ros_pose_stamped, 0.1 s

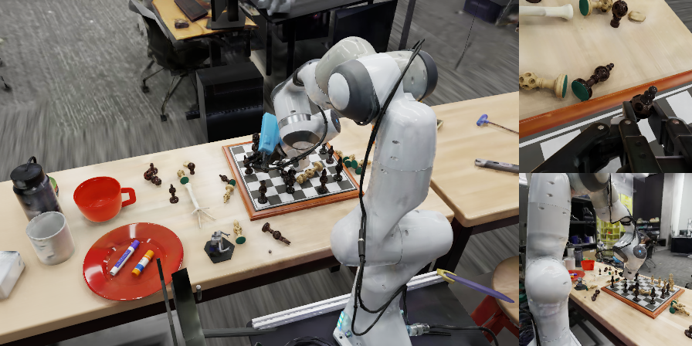R 563 145 68, 47 62 -63, 88 -41 25, 21. Camera -514 458 965, 73 -24 -64, -31 -95 0
pose: {position: {x: 0.5632, y: 0.1445, z: 0.0676}, orientation: {x: -0.731, y: -0.530, z: -0.410, w: 0.125}}
gripper: {position: 0.0209}

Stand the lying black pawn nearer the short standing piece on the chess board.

pose: {position: {x: 0.5631, y: 0.1443, z: 0.0636}, orientation: {x: -0.733, y: -0.531, z: -0.407, w: 0.125}}
gripper: {position: 0.0001}
